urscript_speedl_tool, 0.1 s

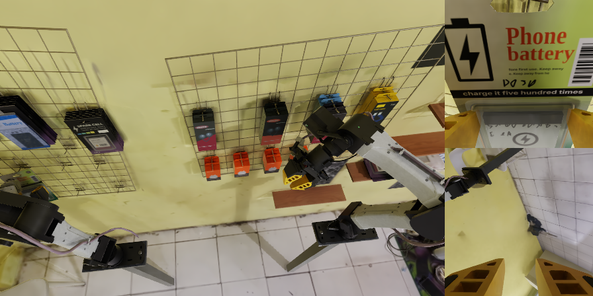R 176 691 306, -66 66 -37, 75 62 -22, 23. L -702 852 353, -23 38 90, 96 -3 26, 67. Camera 1144, -2 85 52, 100 2 0

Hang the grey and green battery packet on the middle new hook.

speedl(in_tool([0.000, 0.000, 0.000, 0.00, 0.00, 0.00]), a=5) # right
rq_move(191) # right
speedl(in_tool([0.002, 0.001, 0.015, 0.00, 0.00, 0.00]), a=5) # left
rq_move(110) # left
